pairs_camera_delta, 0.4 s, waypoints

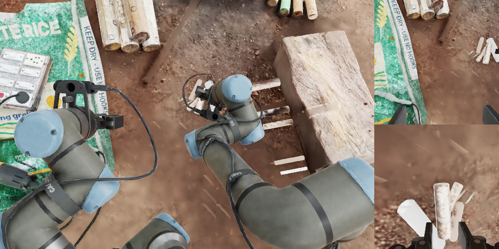R 73 -89 1217, -23 5 97, -91 -36 -20, 33. L -221 -17 853, 8 -12 99, 100 4 -7, 87. Camera 1212, -2 -35 -94

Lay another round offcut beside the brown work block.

R: position x=-25 y=+8 z=+79 rotation rx=+1.2 ry=-0.4 rz=-2.3 grip=+4
